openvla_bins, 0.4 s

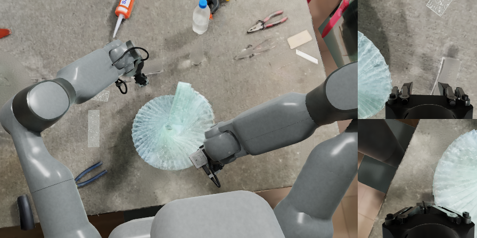R 91 150 1146, -5 31 95, -55 -80 24, 0. L -134 -155 1296, 13 12 98, -46 -87 17, 54. Camera 1313, 0 -23 -97

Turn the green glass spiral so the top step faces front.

114 137 130 129 130 133 0 128 128 128 128 128 129 155
